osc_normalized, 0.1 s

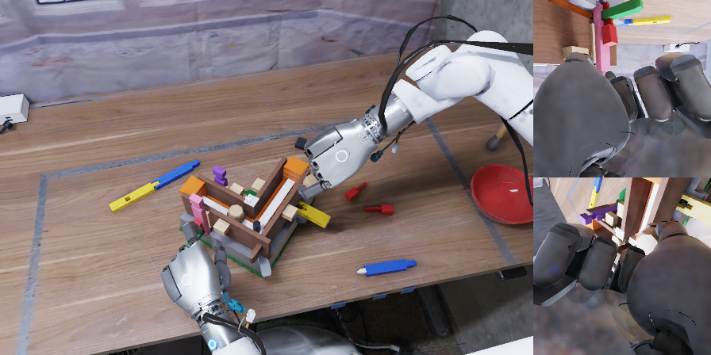R 471 -97 203, 38 31 -87, 34 -92 -17, 28, tips -31 -139 247, -31 -179 250, -8 -135 151, 11 -139 143, 32 -146 135. L 421 120 158, 77 -18 -61, 54 70 47, 25, tips -21 150 239, -20 182 240, 0 141 147, 18 144 139, 35 150 128. Camera 48 86 883, 55 -12 -83, -21 -98 0

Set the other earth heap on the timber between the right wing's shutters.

[0.004, 0.096, 0.008, -0.052, -0.005, 0.069, 1.00, 0.000, 0.000, 0.000, 0.000, 0.000, 0.000, 0.000, 0.000, 0.000, 0.000, 0.000, 0.000, 0.000, 0.000, 0.000, 0.000, 0.000, 0.000, 0.000, 0.000, 0.000, 0.48, 0.000, 0.000, 0.000, 0.000, 0.000, 0.000, 0.000, 0.000, 0.000, 0.000, 0.000, 0.000, 0.000, 0.000, 0.000]
